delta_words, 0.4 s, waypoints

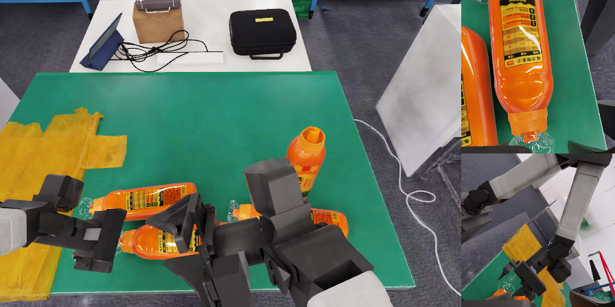R -95 404 130, -97 22 -15, -26 -79 55, 74. L -274 657 203, 50 86 9, -10 16 -98, 74. Camera 715, 1 81 58, 100 -1 0

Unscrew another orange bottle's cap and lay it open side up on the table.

R right 0 tipaway 0 L left 1 down 3 away 8 tipaway 2 ccw 3 close 1
